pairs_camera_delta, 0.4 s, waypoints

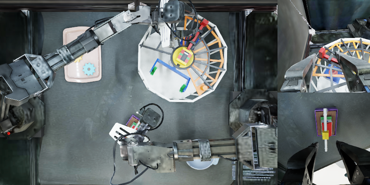R -24 152 748, -4 -1 100, 83 56 4, 36. L 170 -213 661, 95 -4 30, 3 100 6, 40. Camera 897, 1 3 -100

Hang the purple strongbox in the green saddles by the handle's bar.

R: position x=+0 y=+0 z=+0 rotation rx=+0.0 ry=+0.1 rz=+0.0 | L: position x=+9 y=-7 z=+10 rotation rx=-2.3 ry=+1.4 rz=-2.8 grip=+1
